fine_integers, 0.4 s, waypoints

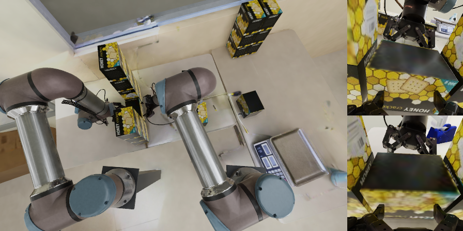R 467 262 70, -12 68 -72, 98 21 4, 88. L 442 371 69, 4 -82 -57, -96 -19 20, 88. Camera 83 1 1175, 29 4 -96, -1 -100 -4
46746,26180,7035,-15478,-19489,-6671,8760,44168,37119,6852,18363,-13514,7605,8760

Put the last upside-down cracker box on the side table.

46629,27087,7085,-15486,-19502,-6680,8760,44306,36159,6924,18374,-13508,7575,8760
